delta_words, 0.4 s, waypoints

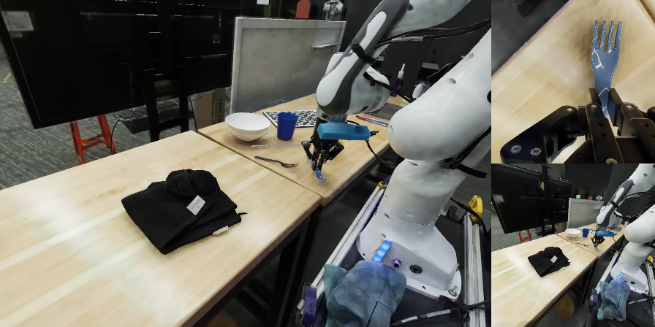R 264 429 717, -1 100 -1, -100 -1 -8, 15. Camera 458, 4 52 85, 100 -7 0

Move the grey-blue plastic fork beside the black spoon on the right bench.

R right 6 down 12 near 1 ccw 1 tipright 1 close 14
